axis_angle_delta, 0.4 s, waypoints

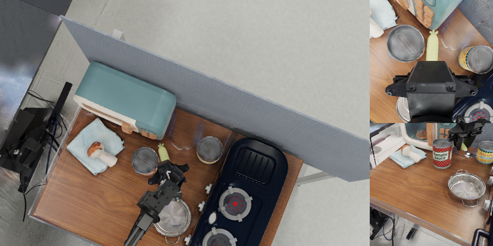R 424 -25 94, 24 16 -96, 72 -69 7, 20. Camera 356 -100 1444, 14 7 -99, 42 -91 0

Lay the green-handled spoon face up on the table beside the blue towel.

position: -10.5 11.2 -0.3; rotation: 0.04 -0.13 0.99 16.4; gripper: 0.0
